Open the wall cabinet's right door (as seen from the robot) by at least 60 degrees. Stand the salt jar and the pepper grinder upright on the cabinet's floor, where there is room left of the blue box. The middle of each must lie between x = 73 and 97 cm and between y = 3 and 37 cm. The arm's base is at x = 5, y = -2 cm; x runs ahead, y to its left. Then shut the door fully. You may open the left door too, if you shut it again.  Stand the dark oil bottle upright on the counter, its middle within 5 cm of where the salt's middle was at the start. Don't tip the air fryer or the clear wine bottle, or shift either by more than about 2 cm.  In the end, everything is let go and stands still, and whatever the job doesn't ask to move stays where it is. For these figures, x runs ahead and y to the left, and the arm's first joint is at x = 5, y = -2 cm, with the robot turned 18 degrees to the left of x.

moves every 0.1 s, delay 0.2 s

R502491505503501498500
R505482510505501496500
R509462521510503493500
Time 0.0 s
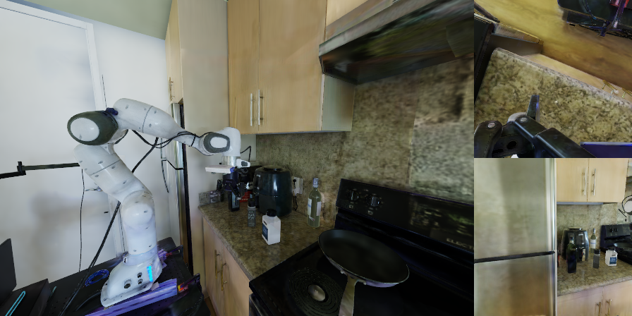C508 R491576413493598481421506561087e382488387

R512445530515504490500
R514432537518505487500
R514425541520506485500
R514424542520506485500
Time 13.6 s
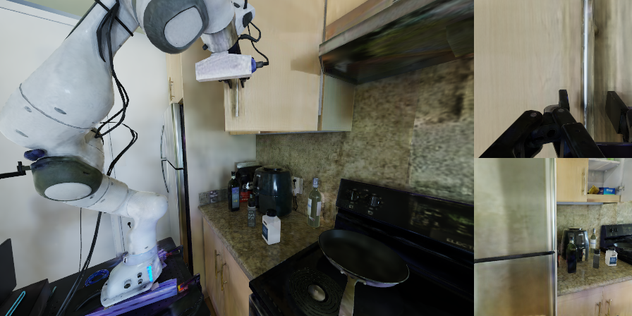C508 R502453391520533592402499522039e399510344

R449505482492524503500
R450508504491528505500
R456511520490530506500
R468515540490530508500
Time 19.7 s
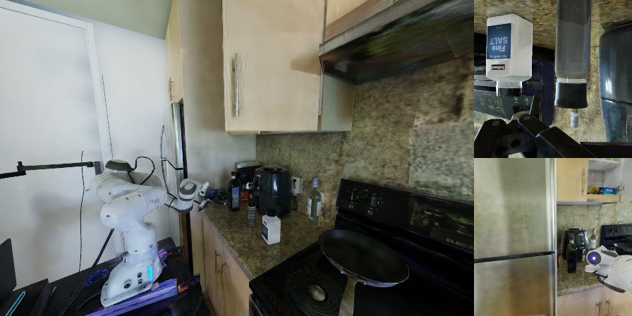C508 R494605481593535487513501599084e333554452

R515513492500495493500
R511500496501497494500
R509493497501498495500
R507491498501498495500
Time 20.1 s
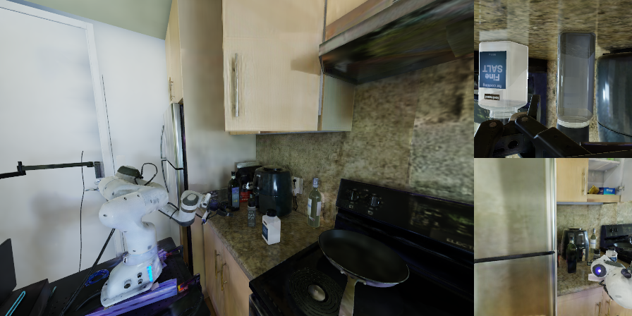C508 R498618478594532492508501600085e337563459

R507491496501498496500
R507491496501498496500
R507492494500499496500
R506495494499499497500
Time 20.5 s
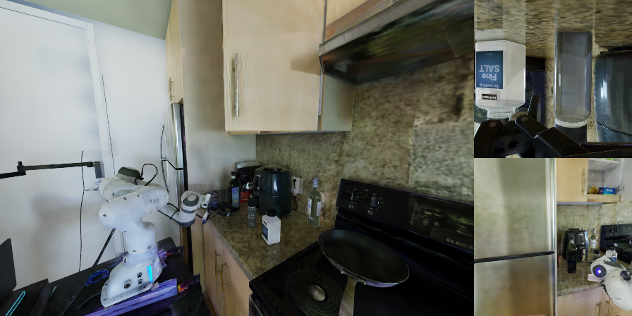C508 R498618479595531493507500600085e337565459

R503497495
R501498498
hold
hold
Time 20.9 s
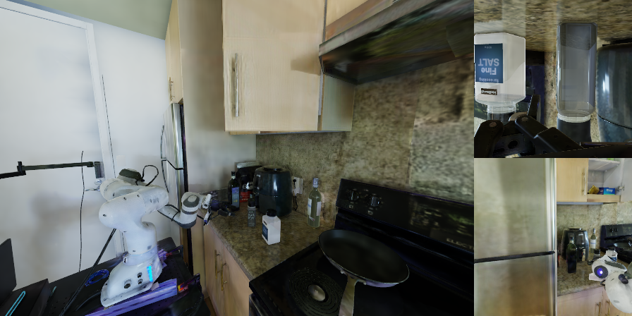C508 R500616478596528494506500600085e338567460

R498500501
R498500501
R498500501
R498500501
R498500501
R498500501
R498500501
R506502500
R515503500
R530505499
R544507498
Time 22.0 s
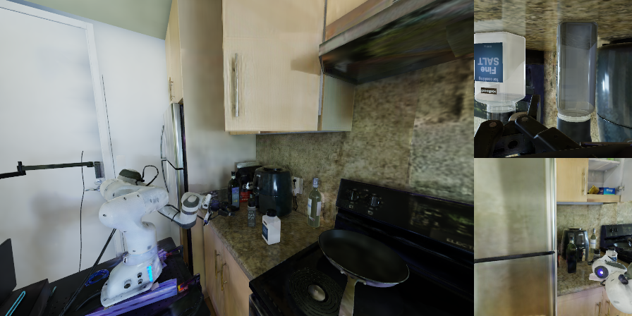C508 R500616478596528494506500600085e339568461

R543508499
R545509500
R542509502
R534507504
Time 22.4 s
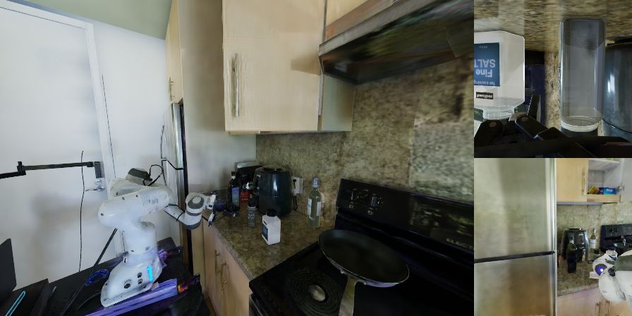C508 R507617477596528494506499600085e345568467

R531506504
R528505503
R525505503
R524504502
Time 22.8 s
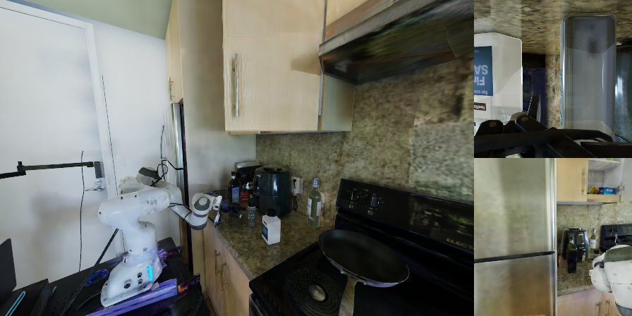C508 R518619476595529494507498600085e357568474

R519504502
R517503502
R516504502
R517504502
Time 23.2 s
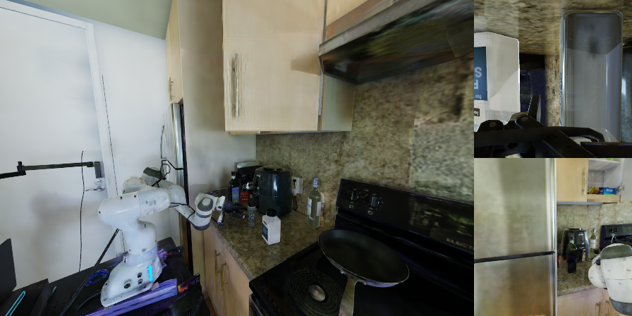C508 R522619476595529494507498600085e362568477

R518504502
R518504502
R516503502
R513503502
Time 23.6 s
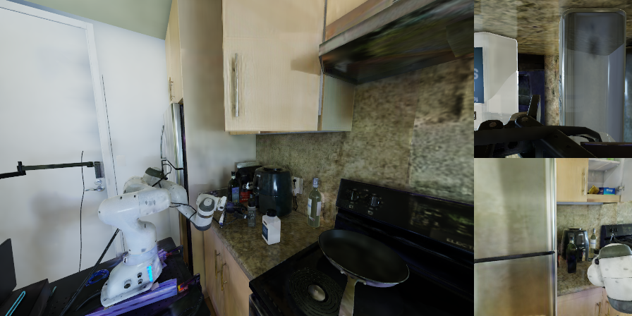C508 R524620476595529494507498600085e364569478

R510502502
R508502502
R508502502
R507502501
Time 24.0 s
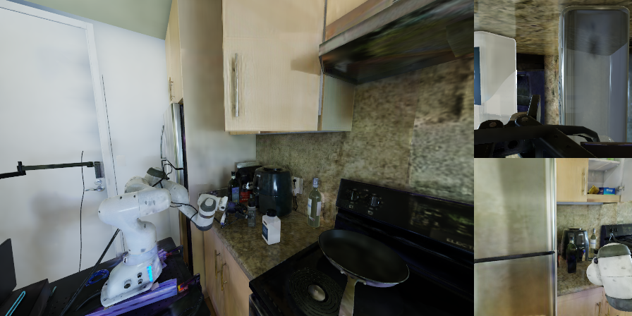C508 R526620476596529494507498600085e366569478

R506502500
R504501500
hold
hold
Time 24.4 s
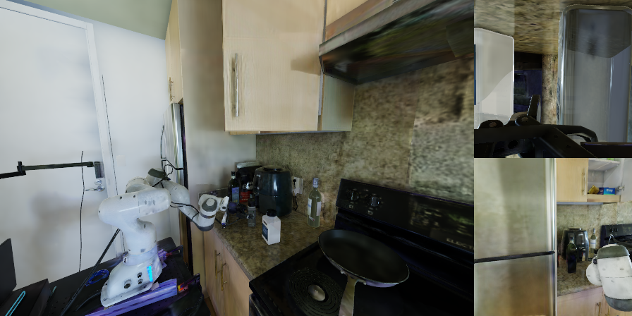C508 R528620476596528494506501600085e368570479

R498500500
R498500500
R498500500
R498500500
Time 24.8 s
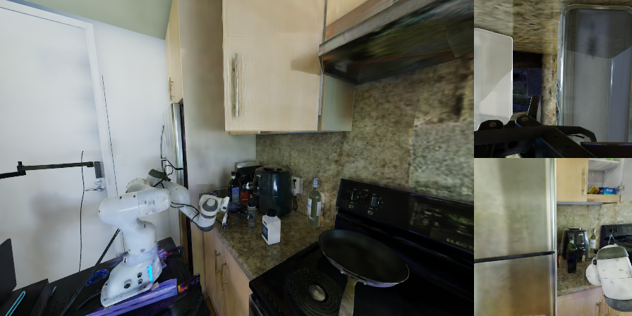C508 R528621476596528494506501600085e368571479

R498500500
R498500500
R498500500
R498500500
R498500499500500500460
R498500499500500500460
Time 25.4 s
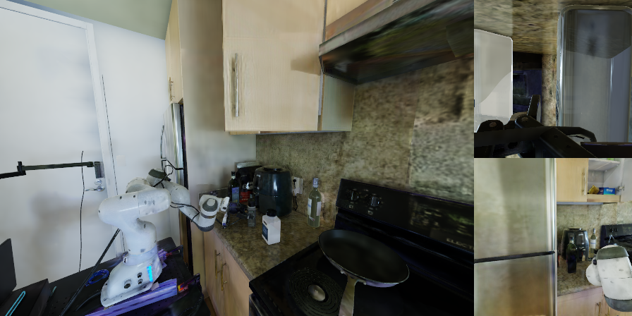C508 R528621476596528494506500600085e368571479

R498500499500500500460
R499500498500501500460
R499500498500501500460
R499500498500501500460
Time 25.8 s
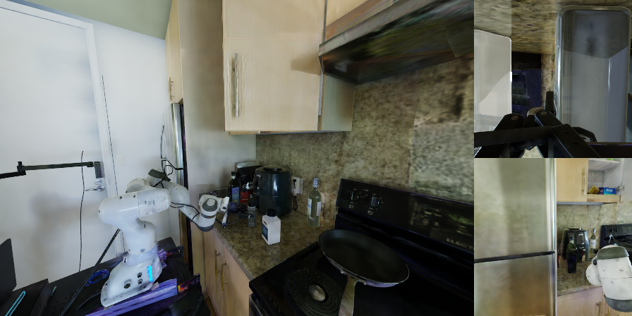C508 R528621477596528495506500600058e368571479

R499500498500501500460
R499500498500501500460
hold
hold
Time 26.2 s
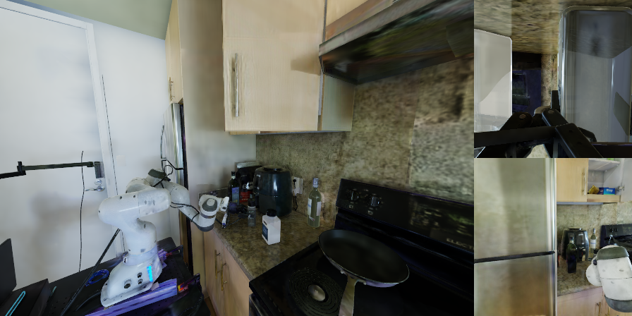C508 R528620477596528494506500600053e368571479

hold
hold
R501490500
R501480500
R501459500500502500490
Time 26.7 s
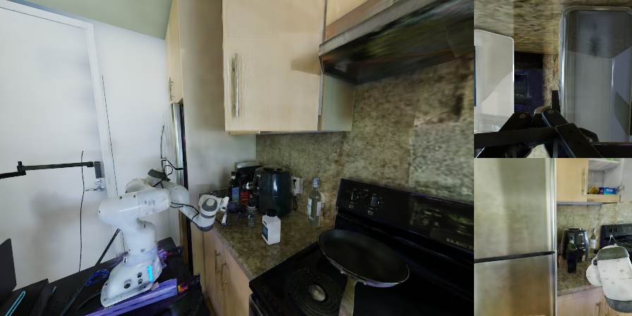C508 R528620476596528494506500600053e367571479

R501442500500504501490
R500430500499507502490
R499426500499509504490
R499426500499509505490
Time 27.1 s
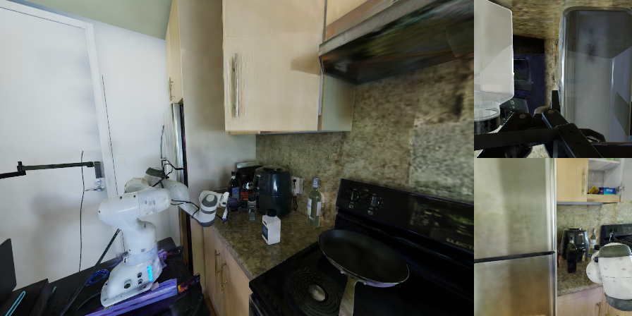C508 R529611476597525493508499600053e366569478

R499428499499509506490
R502430498498507506490
R505430499498506506490
R508430500498503506490
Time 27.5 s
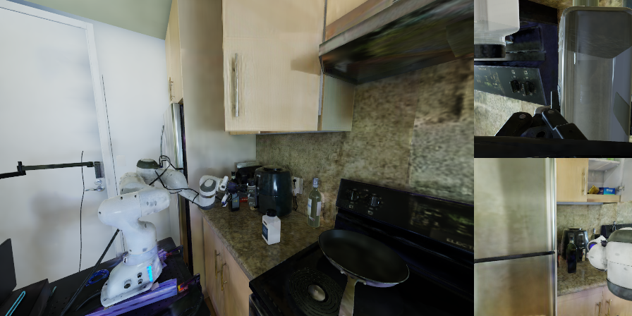C508 R529587477596523483518497598053e360555475

R510429500498502505490
R512428500498500505490
R513427500498499505490
R513427500498497505490
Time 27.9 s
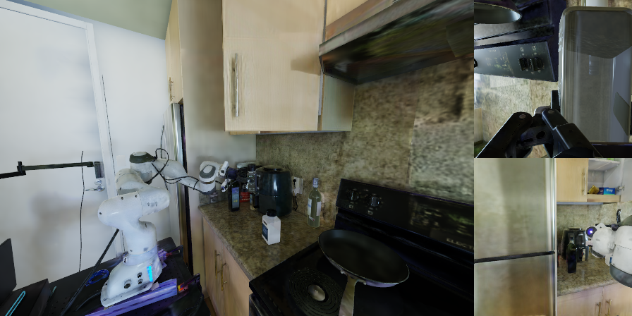C508 R529561476594524477524497597053e358542470

R514427499498495505490
R515426499498493505490
R516426498498491505490
R517426498498489505490
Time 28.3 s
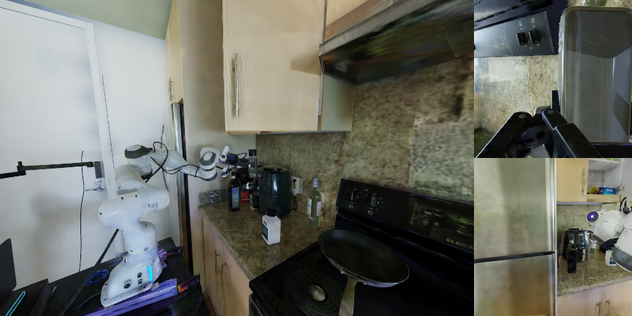C508 R530538475595524478523497597053e359532466

R518426498498487505490
R520427497498485506490
R521426497497484505490
R523426497497482505490
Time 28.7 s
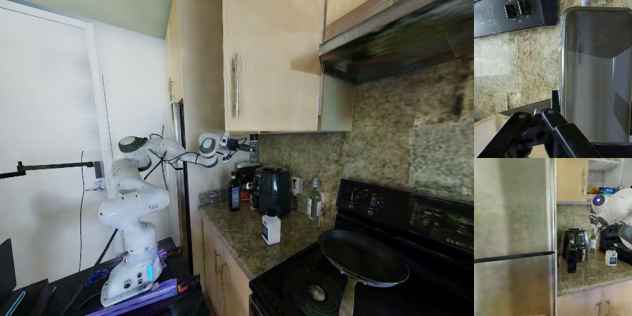C508 R532518475596524485516497599053e361520459

R525426497498480505490
R526426497498478504490
R527426497498476504490
R529427496497474504490
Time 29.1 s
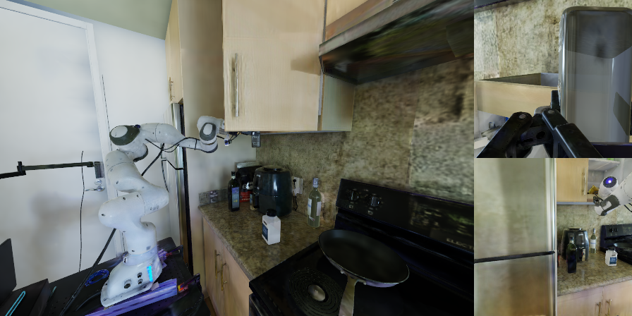C508 R534492473597524500501498600053e365503442

R530427497496472503490
R531431498496472503490
R532434500497472502490
R528447503497477501490
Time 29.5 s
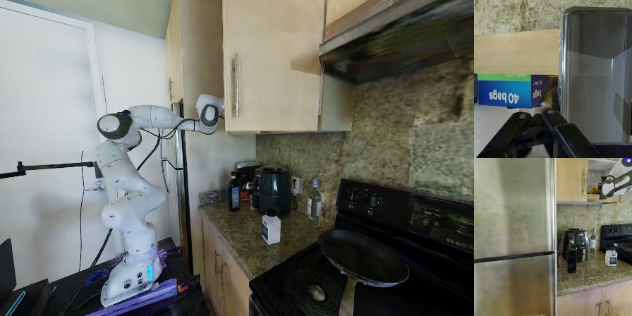C508 R536469470594526522478498598053e374491420

R525457504497481499490
R520473505497488498490
R517485504497492498490
R515492503497496498490
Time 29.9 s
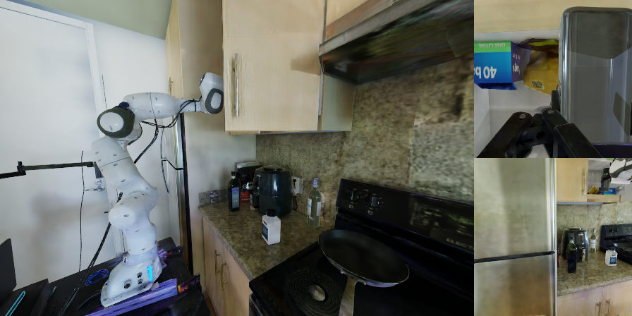C508 R541454469587528541458497591053e385487407

R513496500497497498490
R513496498497498498490
R512496497498498499490
R511497496
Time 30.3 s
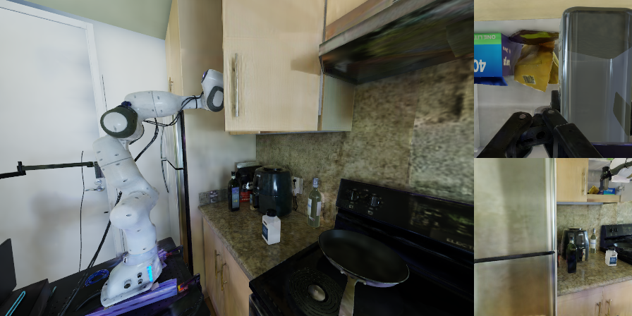C508 R541452471585528544455497589053e388486406

R509497498
R505498499
hold
hold
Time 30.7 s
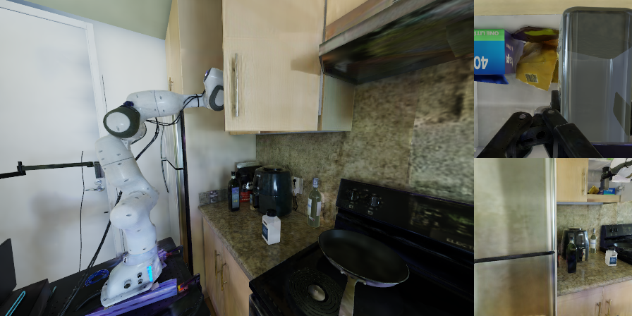C508 R545451470585528545454499589053e391486406

R497500500
R497501499
R498501499
R498501498
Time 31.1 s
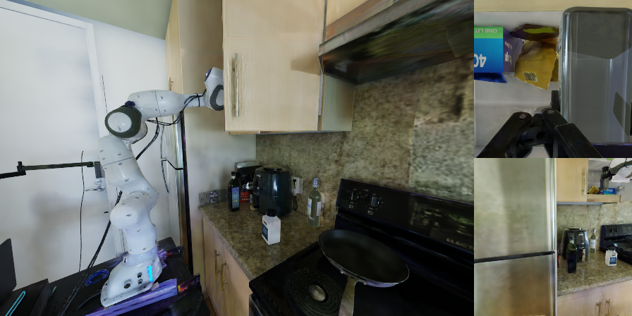C508 R545451470585528545453499588053e392486407

R498501498
R498501499
R498501499
R498502499
R498502499
R499502499
R499502499
R499502499
R500502499
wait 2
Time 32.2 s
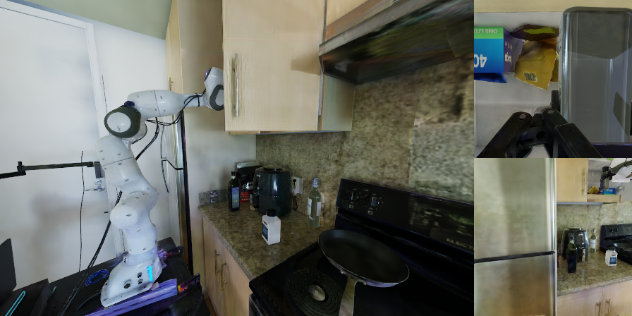C508 R545451470585528545453499588053e391486406

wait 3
R506500508500499499490
R511500516500497499490
R520500528500494499490
R529499538500491499490
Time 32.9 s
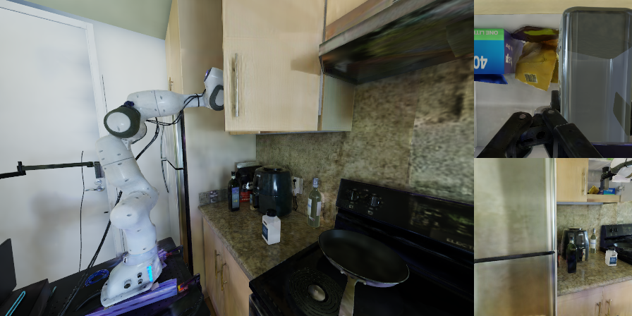C508 R544451470585529545453499588053e391486406

R532495538500491498490
R537494540500491498490
R539492541500490498490
R537491540500490498490
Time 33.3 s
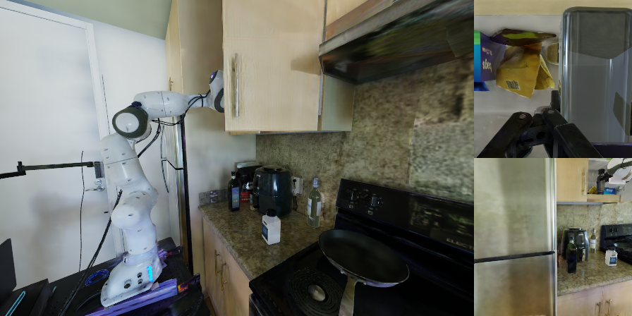C508 R549454478581529550448498585053e398486408

R537491542500489498490
R538491544500489498490
R536491542500490498490
R538491543500490498490
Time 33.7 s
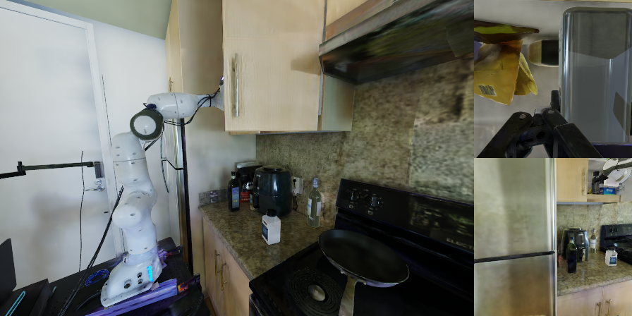C508 R557454489577530557441498581053e410488411

R538491543500489498490
R537491540500490497490
R531491529501493497490
R529493524501494497490
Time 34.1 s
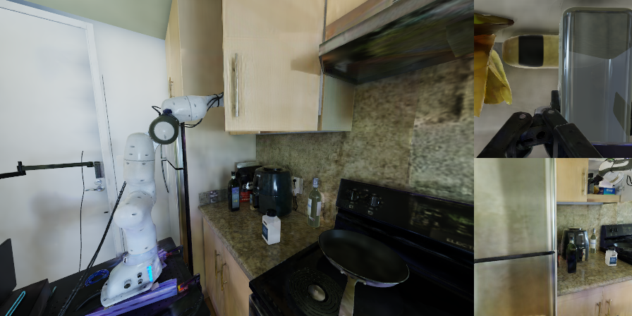C508 R563454499572530563434498575053e422491415

R525495520500495497490
R523496518500495497490
R521497516500496497490
R520498513500497497490
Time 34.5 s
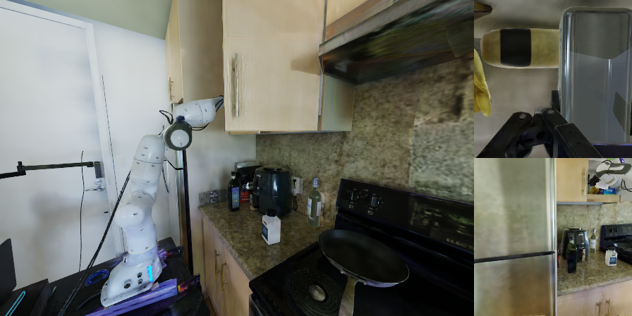C508 R569454507567530568429498570053e434498420

R517498509500498497490
R514500505500499497490
R511503502500499497490
R509505500
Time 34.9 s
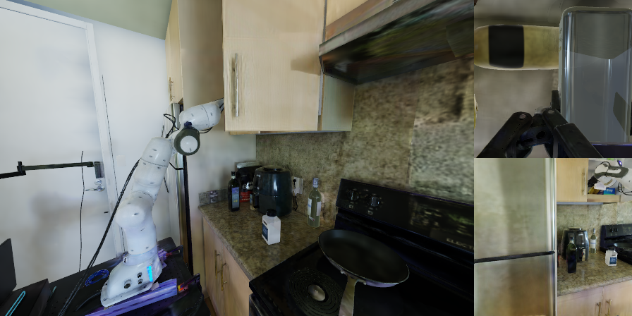C508 R572455511564529571427497568053e440502423

R508506499
R508505498
R508504497
R507502496
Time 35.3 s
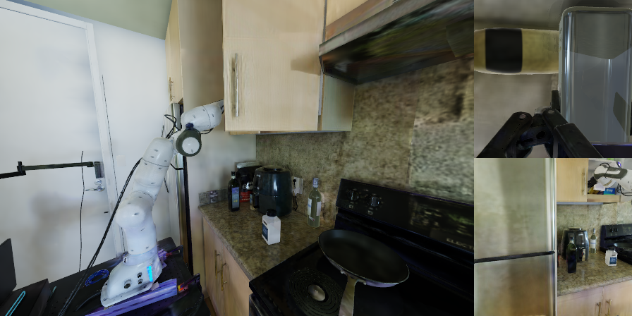C508 R573457513564530571426498567053e442503424

R507502496
R507502496
R507502496
R506502496
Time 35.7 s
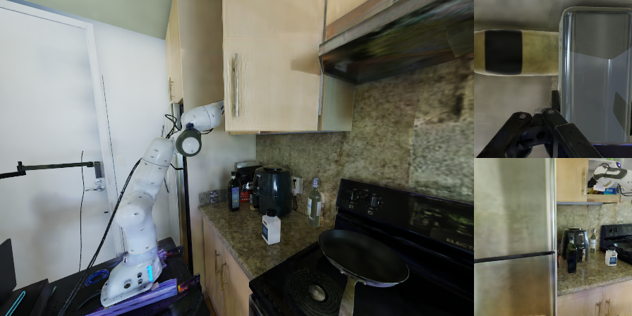C508 R574457513564529571426499567053e442503424

R504502497
R503501499
R501501500
R501501501
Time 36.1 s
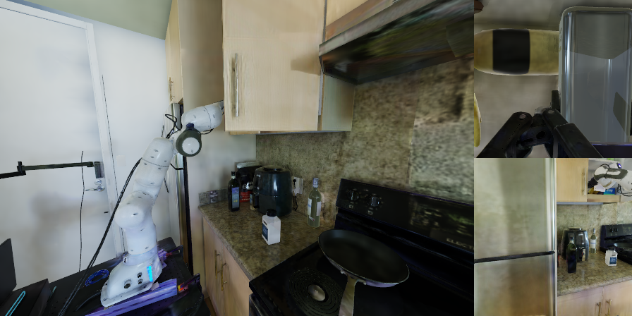C508 R575457512565528571426499567053e442503423

hold
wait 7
R501501501499500500523
R501501501499500500523
R500501501499500500523
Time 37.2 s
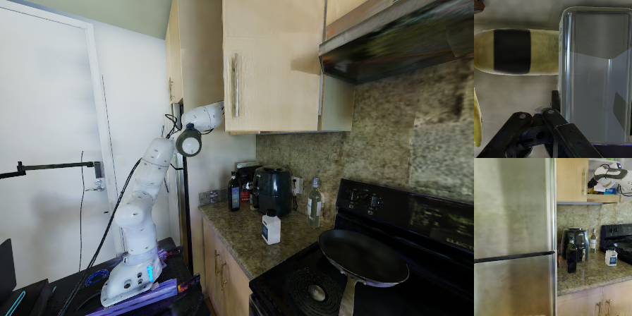C508 R575457511565528571426499567053e442503423

R499499501499500500516
R497495500500500500507
R496493499
R497495499
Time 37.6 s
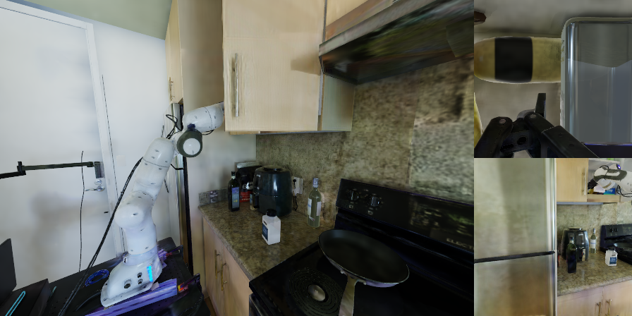C508 R576459512564528571426499567076e443504423

R498498499
hold
hold
hold
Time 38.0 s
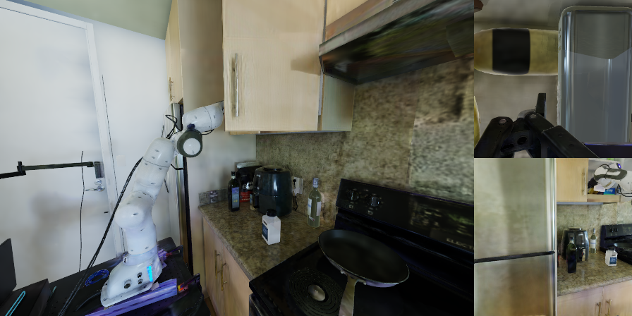C508 R575457512564528571426500567076e442504423

hold
R494501492
R488501486
R480501476
R472501469
R462502459
R454505452
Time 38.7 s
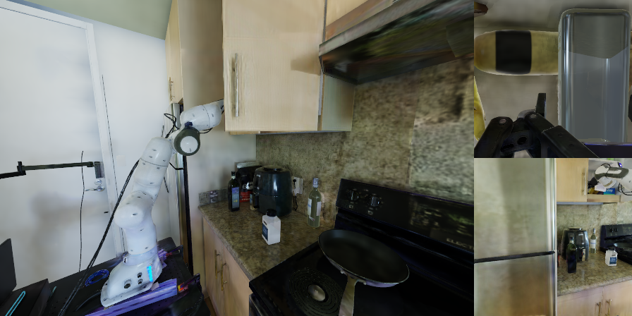C508 R574457510564528571426499567076e441502422

R447509446
R442512442498502499500
R442516442497502499500
R444518443497502500500
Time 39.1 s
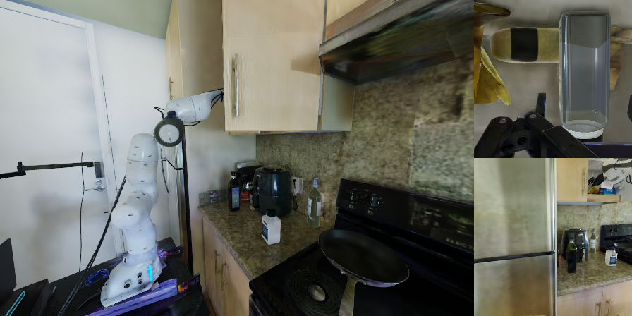C508 R563453498563527573425497566076e424492414

R453520452497502500500
R462519461
R475519475
R485517485
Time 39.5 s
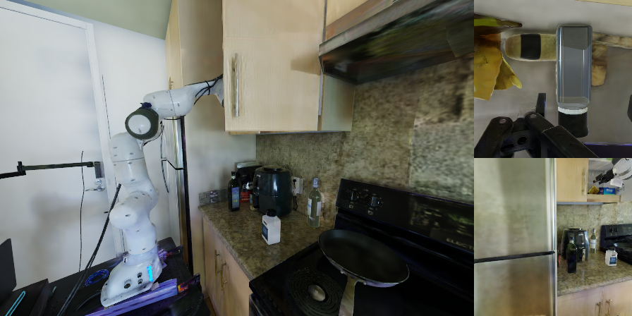C508 R550453484564527572426498567076e406487409

R492515491
R496513494
R498510495
R498508495
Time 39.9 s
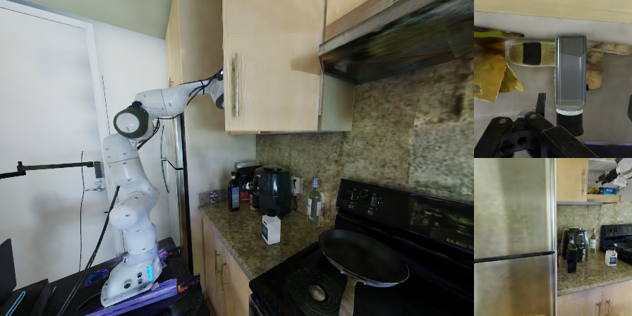C508 R545455480565528571426499568076e399486407

R498506495
R498503497
R498501499
hold
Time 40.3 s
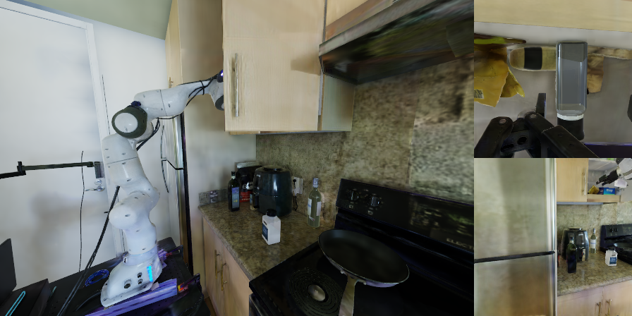C508 R545457479565528571426499567076e398486407

hold
R501499502
R502499501
R502499500
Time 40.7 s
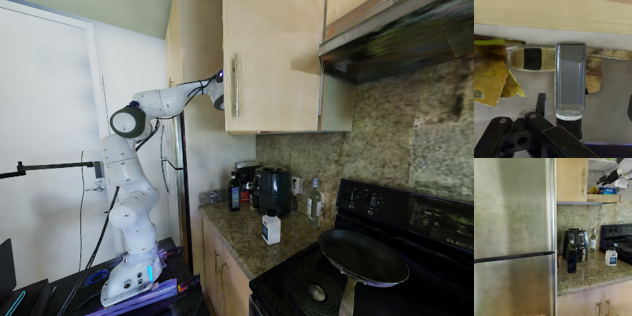C508 R544457479565528571426500567076e396486407

R503499500
R502499500
R502499501
R502499501
R500509497500501501500
R498520493499502501500
R493541486498504502500
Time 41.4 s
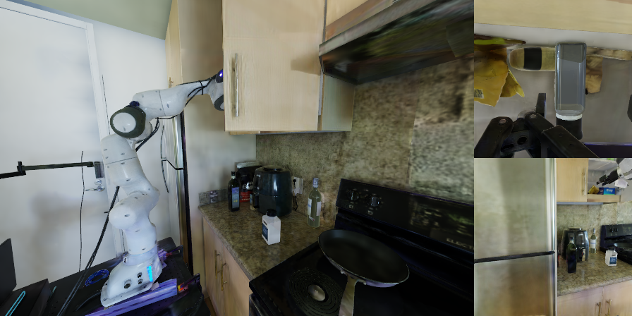C508 R544457479565528571426500568076e396486407

R487557480497506503500
R480570474496507503500
R475576471496508503500
R473579470496507503500
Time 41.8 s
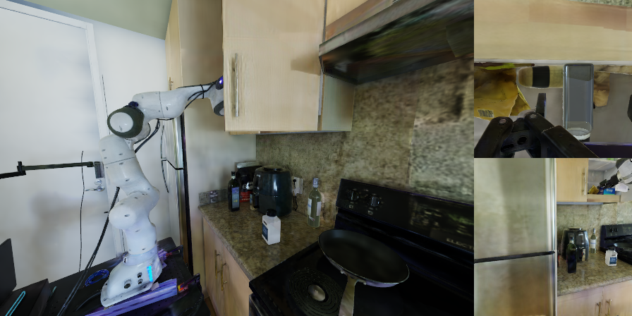C508 R546466476567530569429499570076e394486407

R472580470496507503500
R472579469497506503500
R474578469497505502500
R475577469498503502500
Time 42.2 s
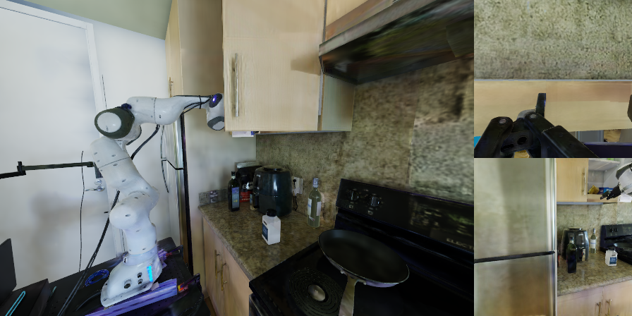C508 R541491468571535561435499576076e384487405

R476577470498502502500
R478576470
R480574471499500501500
R482573472
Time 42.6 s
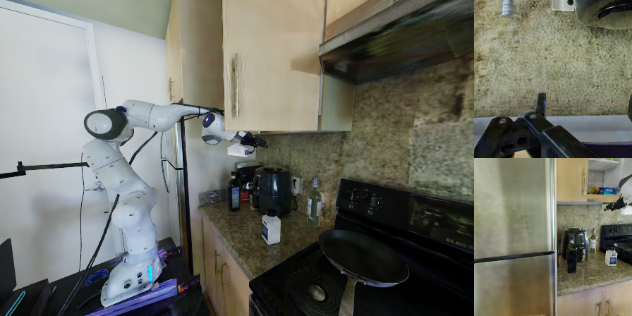C508 R537512460573538556439499580076e378488402

R484572473
R486571474500497499500
R489571475500496498500
R492570476501493498505
